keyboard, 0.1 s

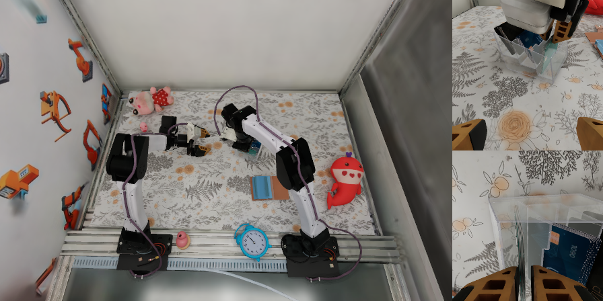R 72 880 507, 14 98 13, 37 -17 91, 8. L -92 882 530, 96 27 8, 8 -1 -100, 66. Camera 946, -1 87 48, 100 1 0

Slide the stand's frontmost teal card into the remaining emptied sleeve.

R> x1
